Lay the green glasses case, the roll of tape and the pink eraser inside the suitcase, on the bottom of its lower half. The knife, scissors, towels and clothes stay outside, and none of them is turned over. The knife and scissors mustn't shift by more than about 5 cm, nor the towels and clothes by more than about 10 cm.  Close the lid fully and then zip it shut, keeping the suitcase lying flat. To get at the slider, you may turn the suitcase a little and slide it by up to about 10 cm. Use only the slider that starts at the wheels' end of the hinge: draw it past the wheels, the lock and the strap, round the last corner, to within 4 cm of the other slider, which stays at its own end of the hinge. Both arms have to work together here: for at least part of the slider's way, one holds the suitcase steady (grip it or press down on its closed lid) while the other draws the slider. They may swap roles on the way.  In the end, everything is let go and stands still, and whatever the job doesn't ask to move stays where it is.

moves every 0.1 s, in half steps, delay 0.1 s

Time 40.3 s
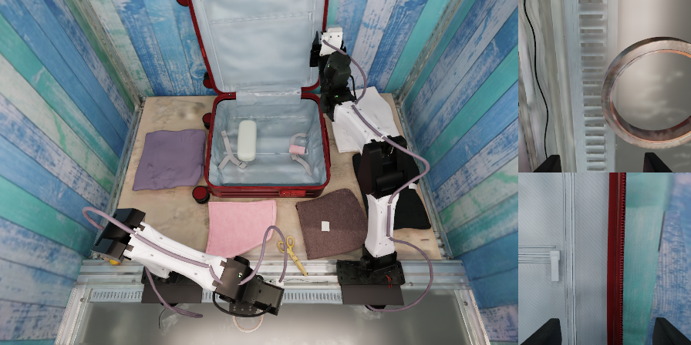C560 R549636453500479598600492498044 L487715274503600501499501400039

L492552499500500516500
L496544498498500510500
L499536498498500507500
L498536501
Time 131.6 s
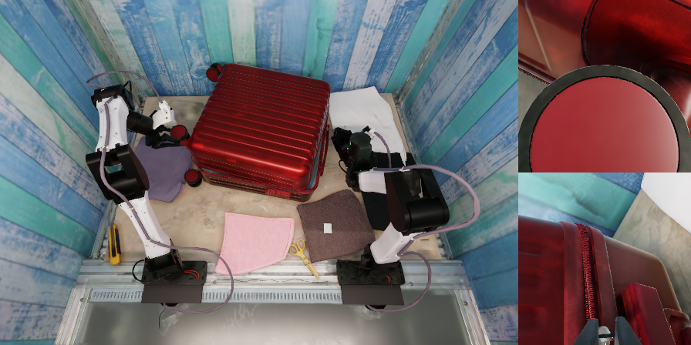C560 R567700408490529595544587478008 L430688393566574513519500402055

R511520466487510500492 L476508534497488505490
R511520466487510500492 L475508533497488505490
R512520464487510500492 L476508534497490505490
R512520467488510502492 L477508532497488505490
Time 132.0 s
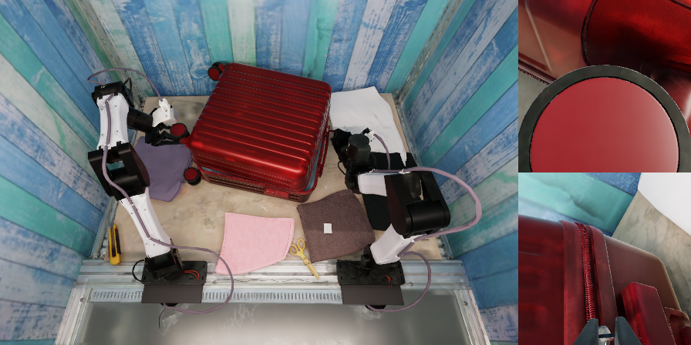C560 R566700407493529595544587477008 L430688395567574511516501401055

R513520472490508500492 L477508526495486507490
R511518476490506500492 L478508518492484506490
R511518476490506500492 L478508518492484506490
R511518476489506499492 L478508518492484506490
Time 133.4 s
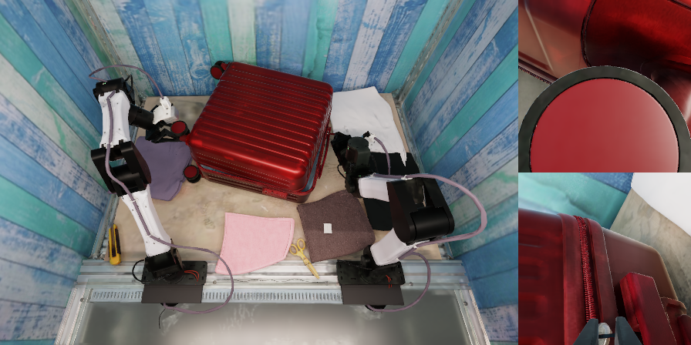C560 R566700403494531595543587474008 L430688397566574510513502401055

R516502561490484500492 L500500500507502499490
R521504573494476502492 L499500498507502499490
R521504581497474503492 L499502498507502499490
R520506579498474501492 L499502498507502499490
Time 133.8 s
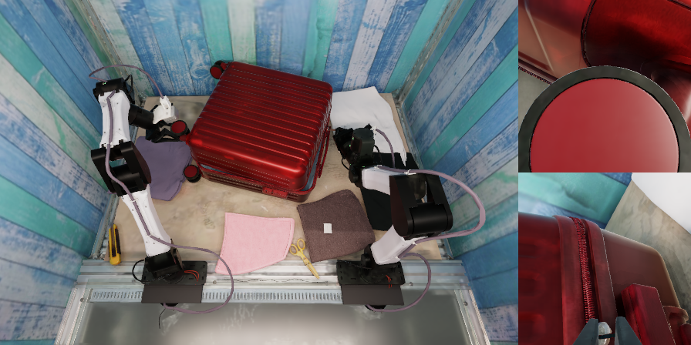C560 R568699409486535593544586474008 L430688398566574511514502401055

R521506578498474501492 L499502496506504501490
R523506576501476502492 L499502496506504501490
R523508576501476502492 L498502494506504501490
R525510575504478512492 L498502494
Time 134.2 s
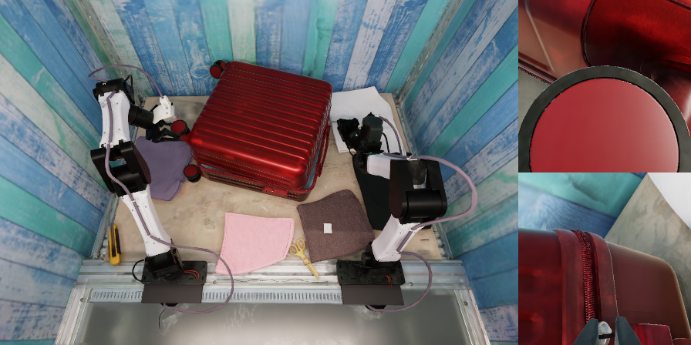C560 R570699419474535590546586479008 L430688398567573512514504401055

R526512577505478519492 L498502494
R524514571508480529492 L498502494
R520516569509480537492 L498502494
R513518561507480541492 L499502496
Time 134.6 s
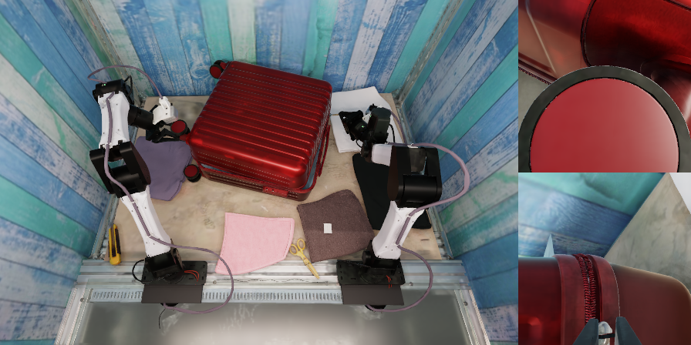C560 R573700428461530587541590487008 L430688398567573513514505401055

R506518559505476542492 L498502494
R499518552501472540492 L498502494
R492518547499468540492 L499502496
R486518540497464538492 L499502496
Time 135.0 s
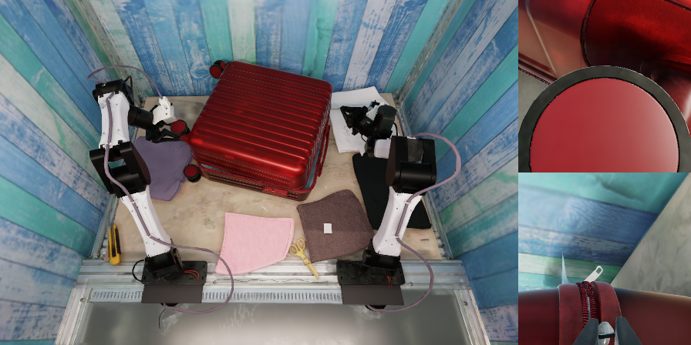C560 R575702436449519584526596494008 L430688398567573513514505401055

R479518532496458537492 L497502497
R474516526496454534492 L497502497
R469516519497448531492 L499502496
R467514514497448525492 L497502497
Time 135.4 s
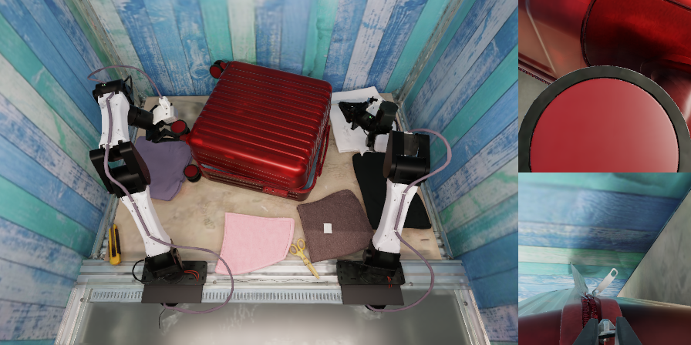C560 R574703442436511576511599495008 L430688398567573513514505401055

R469512507499450521492 L497502497
R470512501501454514492
R472510497503456510492
R471508495505456506492
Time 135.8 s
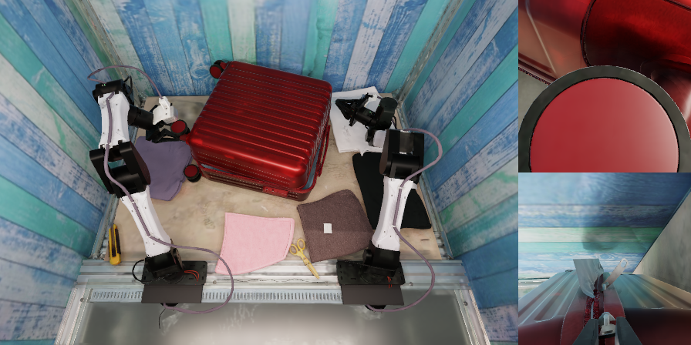C560 R571704446424505565501600494009 L430688398567573514514505401055

R471508493505456503492
R471508490504458502492
R476506486506466501492
R479506484504472499492
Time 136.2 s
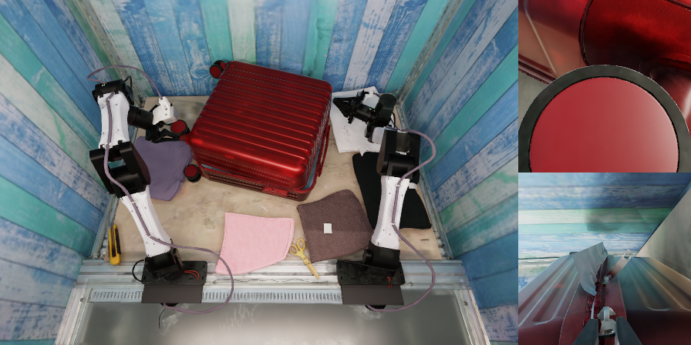C560 R570704448417502556499600494008 L430688398567573514513507401055

R482506484504476499492
R482506484504478499492
R482506484504478499492
R482506484504478499492
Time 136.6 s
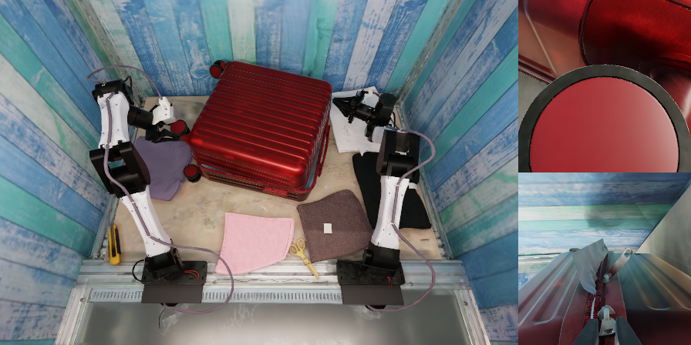C560 R569704448416502554498600494008 L430688398567573514513507401054

R483506483504480499492
R485506481504482499492
R485506481504484499492
R486506483504486499492
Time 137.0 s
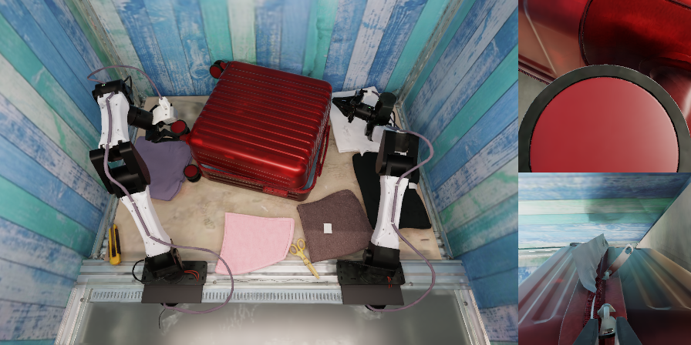C560 R569704448414501551498600494008 L430688398567573514513507401054

R486506483504488499492
R487504484504490499492
R489506486503490497492
R488504489503492497492
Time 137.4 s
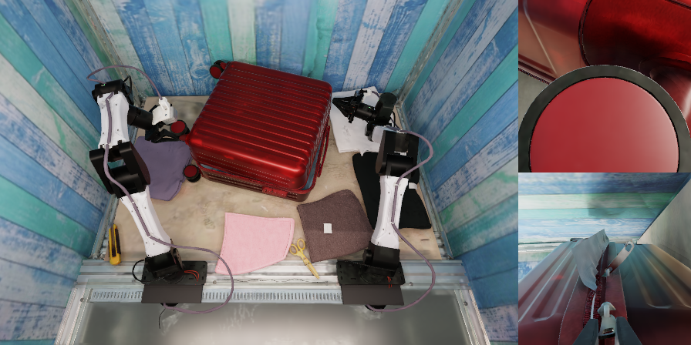C560 R569704448413501549498600495008 L429688398567573514512508401054

R488504489502492499492
R488504489502492499492
R491506495500496500492
R494508499498498501492
R494508499498498501514
R494508499
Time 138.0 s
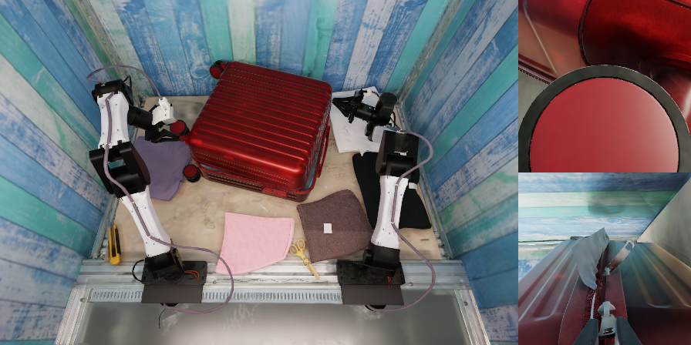C560 R569704447413501549498600495009 L429688398567573514512508401054

R494508499
R509510518497514503491
R521510526497520503491
R527510527497522503495
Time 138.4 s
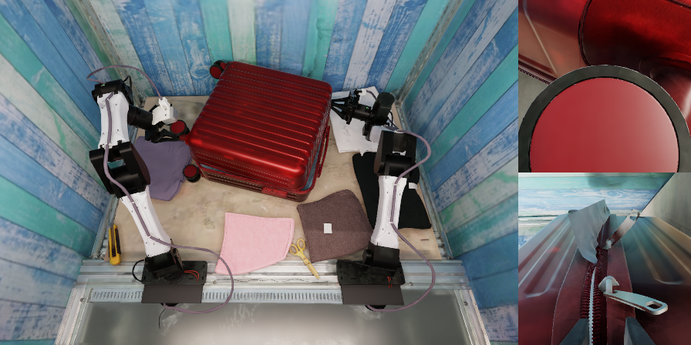C560 R564704444408500539498600496015 L429688398567573514512508401054

R524510527496520501500
R520506525497520503500
R518504522498518501500
R515504522499512498500
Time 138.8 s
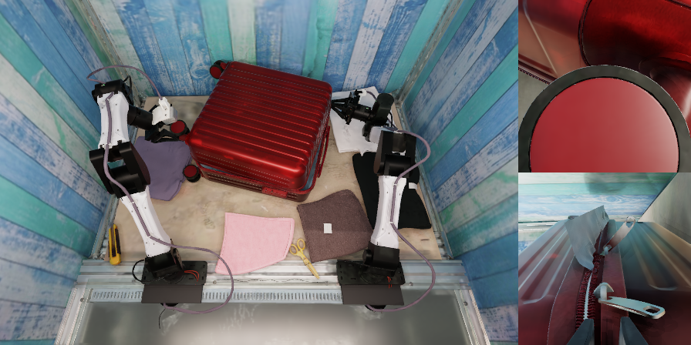C560 R565705445409500542498600495013 L429688398567573514512508401054

R513504520502506496500
R511504514
R509502508
R508502504502502499495
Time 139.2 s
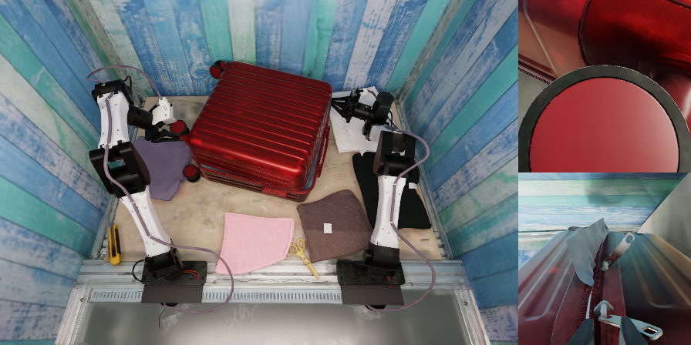C560 R566705447411500545498600495013 L429688398567573514512508401054

R508502504502502499495
R508502504
R508500504
R507498502
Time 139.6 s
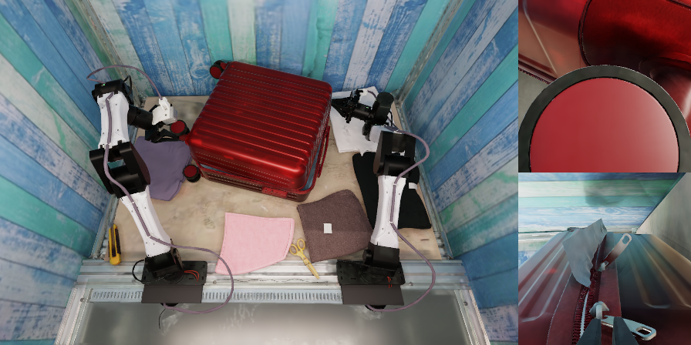C560 R566705447411501545498600495006 L429688398567573514512508401054

R504496502
R501498502502500499494
R500498500502500499494
hold
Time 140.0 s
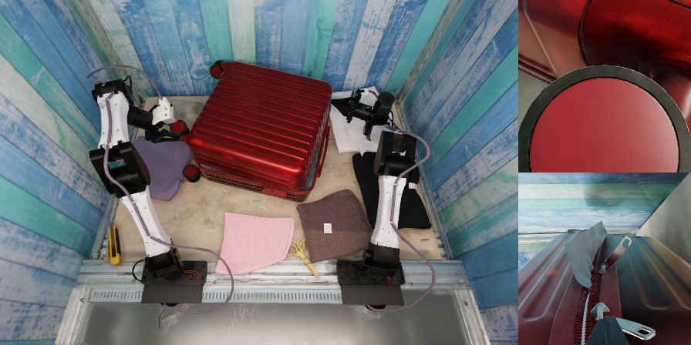C560 R567705448411501546499600496000 L429688398567573514512508401054

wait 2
R485500484498490501500
R471502470498480501500
R471502470498480501500
R468504457497478500500 L503500497
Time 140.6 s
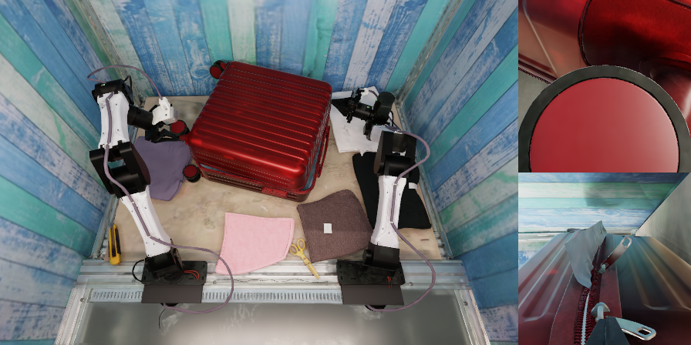C560 R567705447411501545499600496000 L429688398566573514512508401054

R470504450496478501500 L503498497499500498490
R467504447497478503500
R474488449501482502500 L502498499499502498490
R477482449501486502500
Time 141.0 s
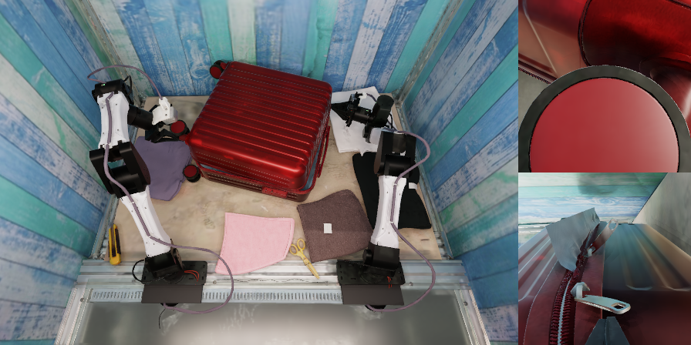C560 R566709444409501541499600494000 L429688398566574514512508401054

R479472455503488500500 L500498497500504500490
R483454460507490499500
R488438463512490498500
R488434466513492497500 L502498496502506499490
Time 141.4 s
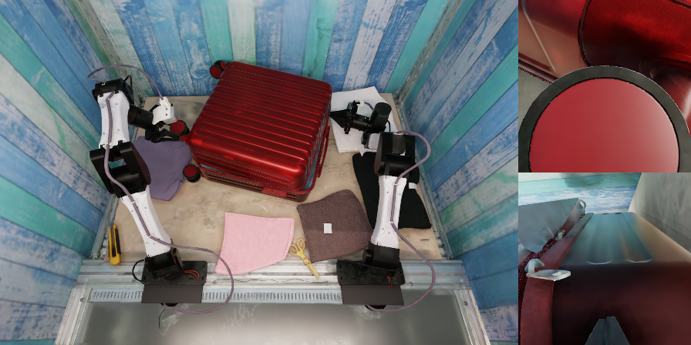C560 R565714440409502541497599489000 L429688398566574513512507401054

R488438466513492497500 L502498496502506499490
R488446466513492497500 L502498496503508497490
R486448470513492497500 L502498496503506497490
R487450474514490499500 L502498496503506497490
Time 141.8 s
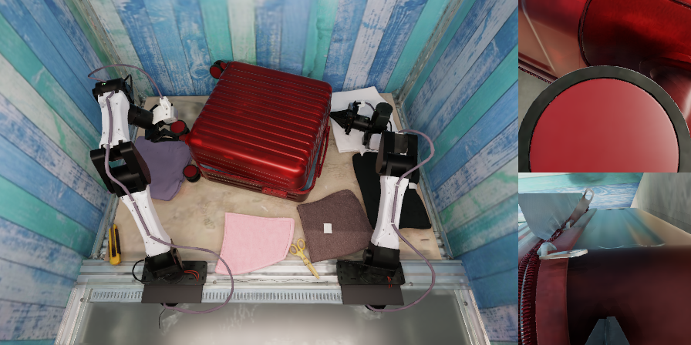C560 R565712438409503541498599488000 L429688398566574512512506401054

R487450477514490499500 L502498496503506497490
R487450480514490499500 L503498495503506497490
R487454480510490500500 L503498495503506497490
R487456480507490499500 L503498495503506497490
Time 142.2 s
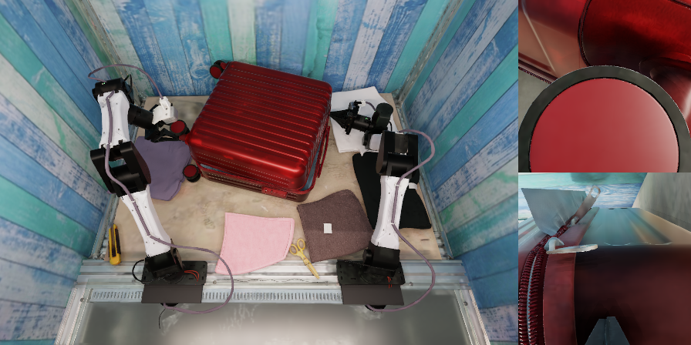C560 R565711437409502541498600492000 L429688398566574512511506401054

R487458480507492499500 L503498495502506499490
R490462485507492499500 L503498495
R492476491504494499500 L505498493
R493494495 L505498493
